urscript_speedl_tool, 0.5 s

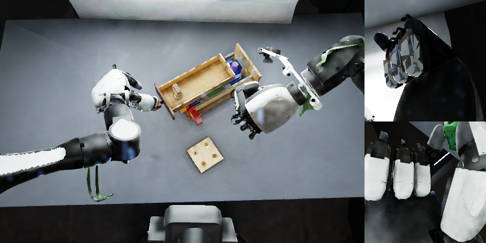R 136 668 251, -11 98 14, 77 0 64, 17, tips 38 93 68, 40 51 74, 25 72 4, 39 72 -9, 55 69 -26. L -111 732 300, 71 47 53, -65 14 74, 43, tips 28 -103 71, 31 -37 72, 17 -69 6, 32 -69 -7, 46 -70 -20. Camera 867, -2 96 29, 100 2 0

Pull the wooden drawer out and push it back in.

speedl(in_tool([0.000, 0.000, 0.000, 0.00, 0.00, 0.00]), a=5) # right
rq_move(255) # right
set_thumb([0.000, 0.000, 0.000]) # right
set_index([0.000, 0.000, 0.000]) # right
set_middle([0.000, 0.000, 0.000]) # right
set_ring([0.000, 0.000, 0.000]) # right
set_little([0.000, 0.000, 0.000]) # right
speedl(in_tool([-0.012, -0.034, 0.009, 0.12, 0.04, 0.26]), a=5) # left
rq_move(153) # left
set_thumb([0.000, 0.000, 0.000]) # left
set_index([0.000, 0.000, 0.000]) # left
set_middle([0.000, 0.000, 0.000]) # left
set_ring([0.000, 0.000, 0.000]) # left
set_little([0.000, 0.000, 0.000]) # left
